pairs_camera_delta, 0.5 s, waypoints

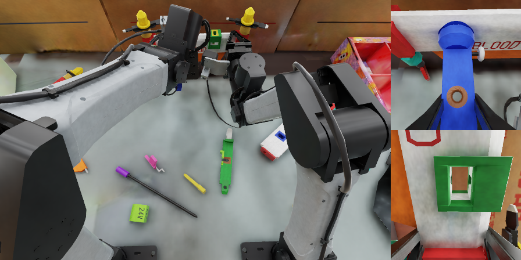R 109 -260 584, -9 -90 42, 1 -42 -91, 62. L -48 -182 541, -4 -35 94, 100 -5 3, 30. Camera 553, 0 -43 -90

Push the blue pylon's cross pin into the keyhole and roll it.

R: position x=+0 y=+1 z=+1 rotation rx=-0.2 ry=+0.3 rz=-0.2 grip=-40 | L: position x=+0 y=-2 z=+0 rotation rx=+0.9 ry=+9.0 rz=-4.3 grip=-30
